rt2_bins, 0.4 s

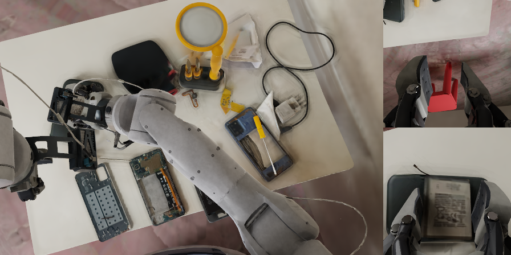R 501 258 41, 31 78 -54, 95 -26 17, 61. L 320 269 223, 0 0 -100, -100 -9 0, 35. Camera 171 10 1084, 25 -1 -97, -6 -100 0

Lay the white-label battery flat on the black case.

0 128 128 128 128 128 128 159 128 128 128 128 128 128 182
